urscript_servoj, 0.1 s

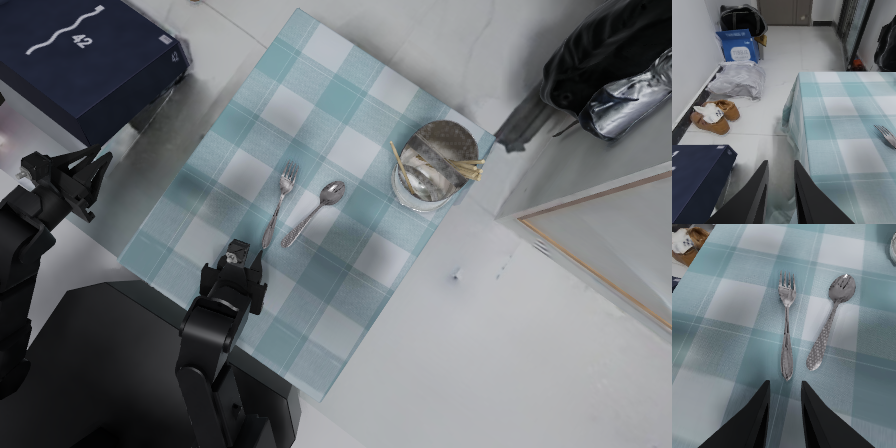R joints -15 7 37 -108 -3 -26 74, 431 -49 92, 69 16 -71, 22 -97 0, 23. L joints 3 -5 2 120 6 -1 -54, 443 220 174, 93 -2 -37, -3 -100 0, 19. Camera 486 -180 936, 8 5 -100, 53 -85 0
servoj([-0.2610, 0.1265, 0.6528, -1.8918, -0.0495, -0.4582, 1.2835]) # right
rq_move(198) # right
servoj([0.0524, -0.0817, 0.0403, 2.0952, 0.1049, -0.0103, -0.9486]) # left
rq_move(206) # left

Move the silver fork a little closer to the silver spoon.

halt
